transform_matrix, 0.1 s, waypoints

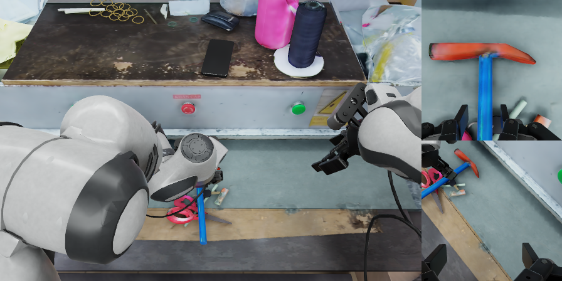R 430 -260 292, 28 36 -89, 78 -62 0, 88. L 488 45 45, 29 2 -96, 9 -100 1, 43. Camera -2 7 933, 59 0 -80, 0 -100 0
right matrix: 0.553 0.785 0.280 0.430 0.697 -0.620 0.359 -0.260 0.455 -0.003 -0.890 0.292; gripper: 0.088
left matrix: 0.955 0.087 0.285 0.488 0.085 -0.996 0.019 0.045 0.286 0.006 -0.958 0.045; gripper: 0.043

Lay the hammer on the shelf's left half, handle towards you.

right matrix: 0.548 0.787 0.283 0.430 0.699 -0.617 0.363 -0.260 0.460 -0.001 -0.888 0.292
left matrix: 0.954 0.086 0.286 0.494 0.084 -0.996 0.019 0.044 0.287 0.006 -0.958 0.029; gripper: 0.042
